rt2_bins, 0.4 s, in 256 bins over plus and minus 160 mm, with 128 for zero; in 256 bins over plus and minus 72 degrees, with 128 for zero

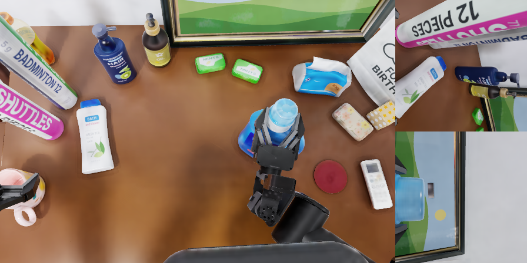R 359 -145 206, 95 -21 22, -21 -98 -1, 62. L 258 425 196, 74 -33 -59, -40 -92 1, 107. Camera 154 43 827, 26 0 -97, -1 -100 0

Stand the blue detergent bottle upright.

0 119 133 128 125 122 125 204 128 128 128 128 128 128 0
